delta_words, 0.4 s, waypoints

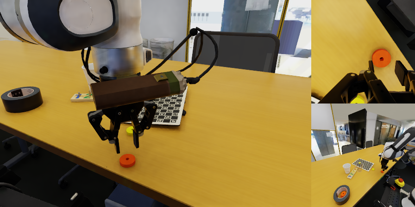R -65 281 367, 0 100 0, -92 0 -40, 40. Camera 332, 0 44 90, 100 1 0

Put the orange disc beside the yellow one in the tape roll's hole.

R left 2 down 34 near 1 open 14
